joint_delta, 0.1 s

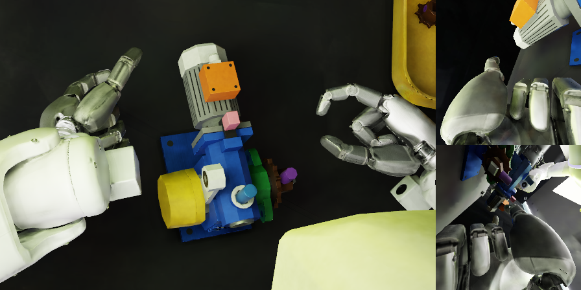R joints 71 -61 -19 90 -46 -18 37, 408 -131 137, -6 96 -27, -100 -4 8, 28, tips -46 -80 197, -44 -115 198, -22 -77 100, -1 -79 92, 17 -86 81. L joints 61 -59 4 111 26 -45 3, 467 121 127, 66 -74 -12, 8 23 -97, 83, tips -58 53 198, -60 152 198, -20 76 100, 0 78 94, 19 84 83. Camera 140 211 900, 29 -24 -93, -3 -97 24

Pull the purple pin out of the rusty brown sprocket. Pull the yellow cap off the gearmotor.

R516468477522407504520501 L485465519544599482436499
